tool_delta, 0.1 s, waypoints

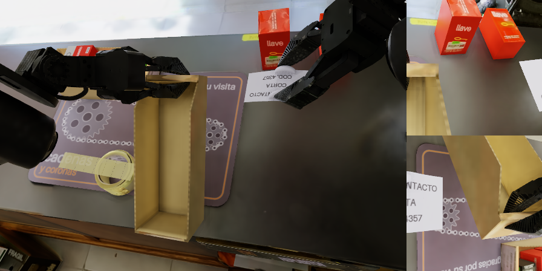R 23 424 308, -63 77 12, 20 1 98, 58. L -150 457 374, 55 73 40, -16 56 -81, 12. Camera 696, -21 86 46, 97 24 0

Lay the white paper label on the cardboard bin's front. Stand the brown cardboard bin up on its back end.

R567508468496499502489 L531483451533504521488
